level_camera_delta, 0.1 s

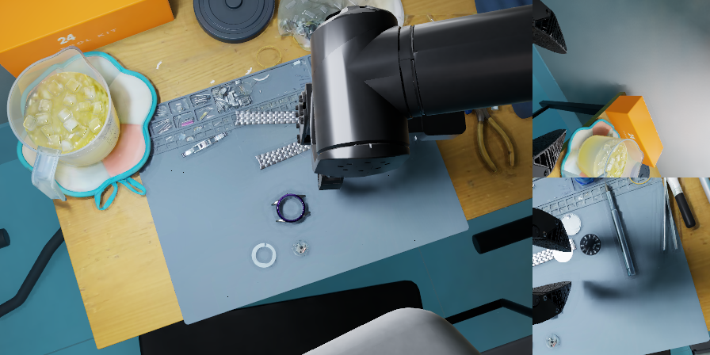R 76 927 180, -1 100 -1, 6 -1 -100, 38. L -452 795 109, 16 59 79, 97 3 -22, 92. Camera 962, 0 99 16, 100 0 0

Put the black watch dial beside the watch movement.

R520505532501507499501
